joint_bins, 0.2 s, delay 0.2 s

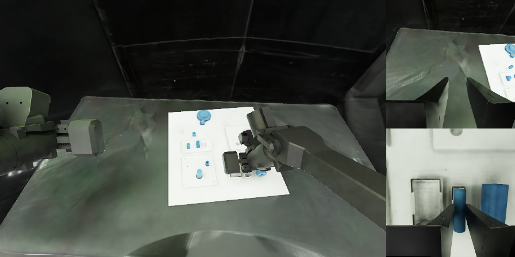R joints 12 105 72 -44 2 6, 376 -174 50, 24 2 -97, 11 -99 0, 11. L joints 1 70 73 -45 1 -1, 352 253 267, 75 0 -66, 2 -100 2, 21. Camera 153 -3 551, 59 2 -81, 2 -100 -1

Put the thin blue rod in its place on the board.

128 129 126 131 128 128 20 128 128 128 128 128 128 63
